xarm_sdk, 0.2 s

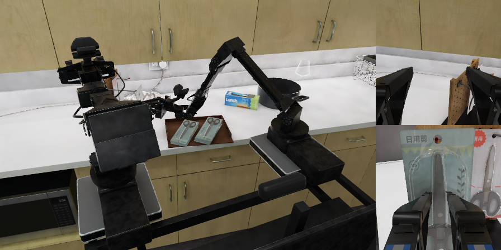R 472 98 196, 55 83 11, 83 -55 1, 19. L 294 311 466, 100 7 5, 7 -100 -1, 65. Camera -591 313 747, 79 -32 -53, -37 -93 0
right.set_servo_cartesian([471.8, 97.6, 196.4, 2.7, -83.8, -126.3])
right.set_gripper_position(243)
left.set_servo_cartesian([294.2, 311.4, 466.2, -7.7, -87.3, -168.5])
left.set_gripper_position(850)

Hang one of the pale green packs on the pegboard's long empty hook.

right.set_servo_cartesian([474.1, 103.3, 196.2, 0.2, -83.8, -123.8])
right.set_gripper_position(163)
left.set_servo_cartesian([294.2, 311.4, 466.2, -8.7, -87.1, -167.5])
